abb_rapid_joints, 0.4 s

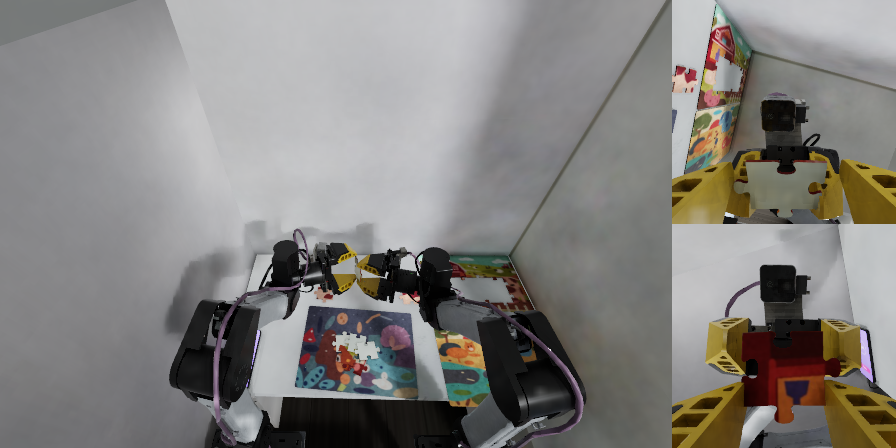R joints 12 93 41 44 -64 96, 338 -9 207, 24 97 -5, -23 0 -97, 49. L joints -10 96 46 40 61 -96, 368 15 200, 31 -95 -9, 28 0 96, 71. Camera -97 28 821, 71 4 -71, 3 -100 -3
T_ROB_R: MoveAbsJ [11.5,92.8,41.3,44.3,-64.4,96.3], vmax, fine, tool0;
T_ROB_R: g_MoveTo 49.3;
T_ROB_L: MoveAbsJ [-10.4,96.2,45.8,39.9,61.2,-96.4], vmax, fine, tool0;
T_ROB_L: g_MoveTo 71.2;

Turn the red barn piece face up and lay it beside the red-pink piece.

T_ROB_R: MoveAbsJ [6.3,89.8,39.1,40.6,-68.5,93.7], vmax, fine, tool0;
T_ROB_R: g_MoveTo 42.0;
T_ROB_L: MoveAbsJ [-5.4,92.3,43.2,35.1,66.0,-92.0], vmax, fine, tool0;
T_ROB_L: g_MoveTo 70.9;
